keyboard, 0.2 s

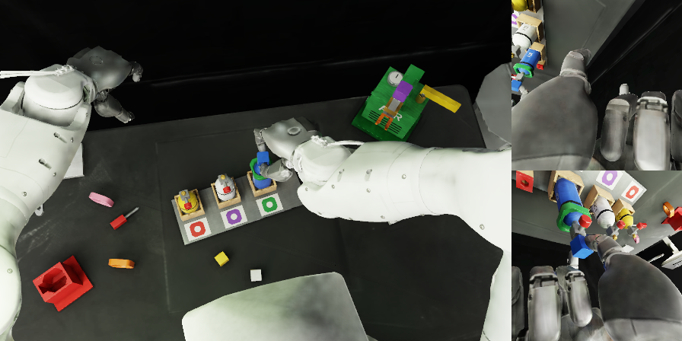R 15 861 324, -26 97 2, 2 3 -100, 18, tips -49 -82 196, -47 -108 197, -27 -76 100, -7 -79 93, 14 -82 85. L -249 811 435, 3 99 12, 9 -12 99, 66, tips -54 58 198, -53 136 199, -26 77 98, -6 78 94, 16 80 88. Camera 1028, 0 94 33, 100 0 0

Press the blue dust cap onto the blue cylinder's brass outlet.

R> f1 x18 L> z2
